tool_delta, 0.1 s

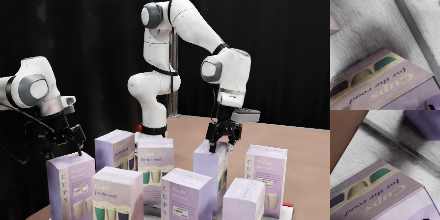R -319 549 1238, 22 97 4, 96 -23 17, 81. L 189 548 1295, -17 98 -14, -76 -22 -61, 81. Camera 771, 0 29 96, 100 0 0

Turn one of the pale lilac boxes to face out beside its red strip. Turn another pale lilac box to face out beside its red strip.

R490487504502504481500 L495491503501503484499
